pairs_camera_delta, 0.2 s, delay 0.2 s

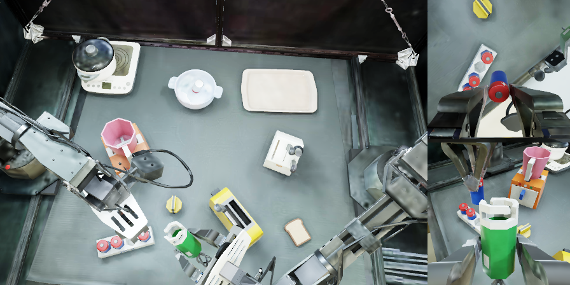R -56 198 679, -70 -23 68, 57 -75 34, 38. L -171 166 687, 14 53 84, 72 53 -45, 26. Camera 877, 2 -41 -91

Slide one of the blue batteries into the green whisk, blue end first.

R: position x=+0 y=-1 z=+1 rotation rx=+0.6 ry=+0.0 rz=-0.1 grip=-38 | L: position x=+32 y=-37 z=-62 rotation rx=-6.5 ry=+7.2 rz=-6.2 grip=-26
